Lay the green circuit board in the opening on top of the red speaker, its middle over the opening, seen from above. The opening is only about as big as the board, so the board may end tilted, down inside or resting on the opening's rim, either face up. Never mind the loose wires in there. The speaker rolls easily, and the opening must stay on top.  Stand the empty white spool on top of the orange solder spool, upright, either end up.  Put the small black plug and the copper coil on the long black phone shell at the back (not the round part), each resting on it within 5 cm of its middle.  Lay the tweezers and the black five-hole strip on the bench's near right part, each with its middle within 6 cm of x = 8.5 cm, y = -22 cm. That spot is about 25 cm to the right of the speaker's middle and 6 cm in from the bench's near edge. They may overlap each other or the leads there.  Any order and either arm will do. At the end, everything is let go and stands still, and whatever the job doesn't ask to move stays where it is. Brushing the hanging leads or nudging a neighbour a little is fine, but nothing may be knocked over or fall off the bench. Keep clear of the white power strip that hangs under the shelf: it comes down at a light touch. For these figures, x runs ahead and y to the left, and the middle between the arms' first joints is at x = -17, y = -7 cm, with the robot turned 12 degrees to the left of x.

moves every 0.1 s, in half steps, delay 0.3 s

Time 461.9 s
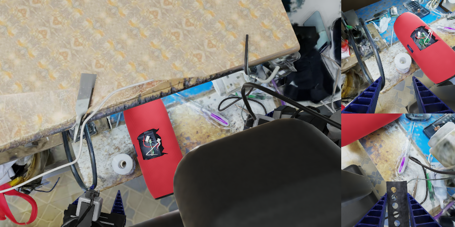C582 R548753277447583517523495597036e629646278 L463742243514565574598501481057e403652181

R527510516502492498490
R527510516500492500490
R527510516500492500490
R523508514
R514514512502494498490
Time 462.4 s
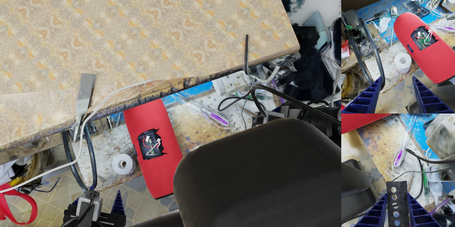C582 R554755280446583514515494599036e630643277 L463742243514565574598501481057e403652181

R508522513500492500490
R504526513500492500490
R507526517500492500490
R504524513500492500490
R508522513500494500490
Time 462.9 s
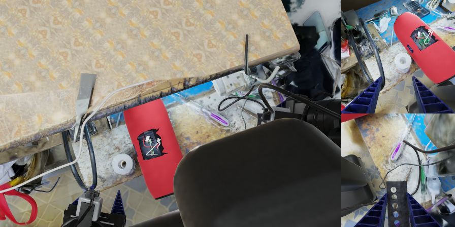C582 R558760284446583510508493599036e630643277 L463742243514565574598501481057e403652181

R505518507500494500490e500514500
R501516508
R492516503
R492514501
R494514503498498500490
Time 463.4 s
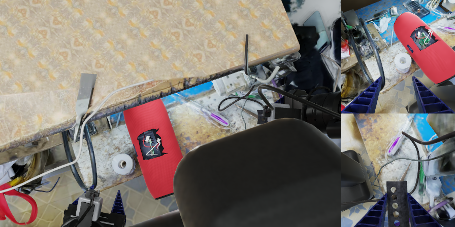C582 R558765287445583507503493600036e628646279 L463742243514565574598501481057e403652181

R497512505
R494510503
R496510501
R496510501
R498508502
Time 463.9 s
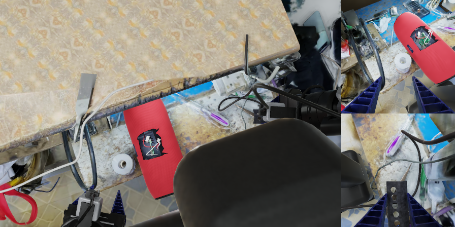C582 R557768287445583506502494600036e627649280 L463742243514565574598501481057e403652181

R496508503
R498506502500498500490
R498504500
R498506500
R496508499
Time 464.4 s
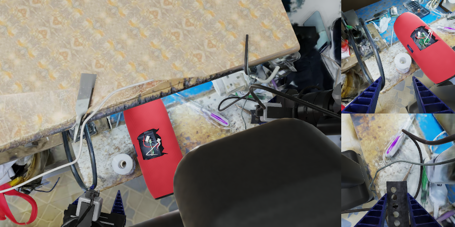C582 R556770287444583506501494600036e626651281 L463742243514565574598501481057e403652181

R496508499
R496506501
R496508503
R496508503
R496506501
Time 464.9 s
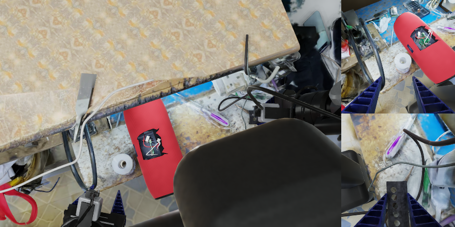C582 R555772287444583505500494600036e625653281 L463742243514565574598501481057e403652181

R500502500500502500514
R500500500500502500512
R500500500500500500509
hold
hold
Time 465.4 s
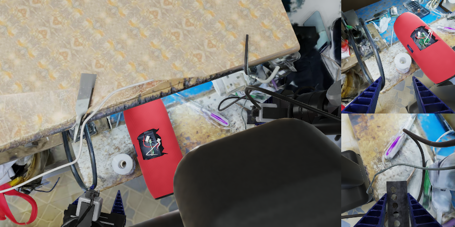C582 R554773288444583505501494600041e624654282 L463742243514565574598501481057e403652181

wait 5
R512488496
R521476490
R532462486501500504500
R535452482499500506500
R549442480499502508500
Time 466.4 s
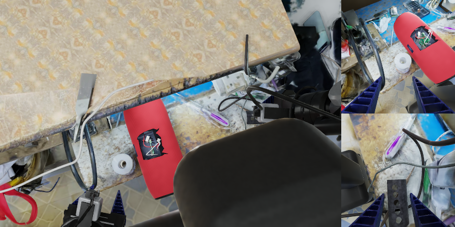C582 R555771287444583505501494600046e626652280 L463742243514565574598501481057e403652181

R549432478500500512500
R551440479500502510500
R533460488501500506500
R534460486499500508500
R525466490499500506500
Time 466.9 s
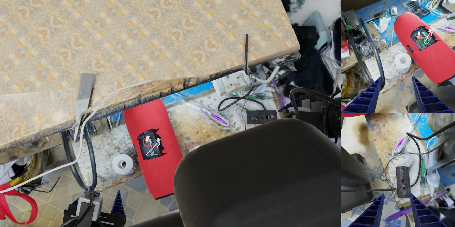C582 R566757282438578505501494600046e635640268 L463742243514565574598501481057e403652181

R538460487499500506500
R523466492501500506500
R536464488499500504500
R522468488499500506500
R515492493
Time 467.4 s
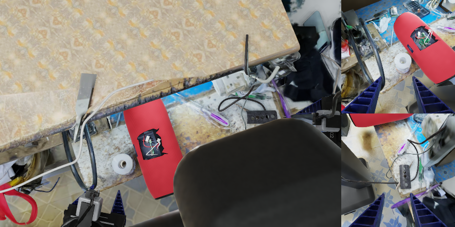C582 R573747280433574505501494600046e637629261 L463742243514565574598501481057e403652181

hold
hold
hold
hold
hold
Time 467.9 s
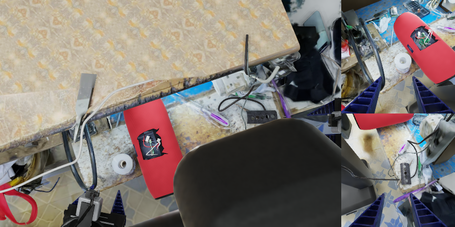C582 R577742278431572505501494600046e635623264 L463742243514565574598501481057e403652181

hold
hold
hold
hold
hold
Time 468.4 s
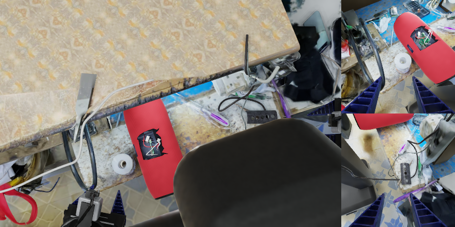C582 R577742278431572505501494600046e635623264 L463742243514565574598501481057e403652181

hold
hold
hold
hold
hold
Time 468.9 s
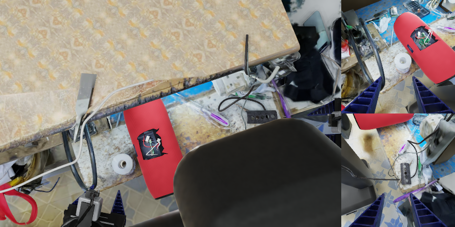C582 R577742278431572505501494600046e635623264 L463742243514565574598501481057e403652181

done
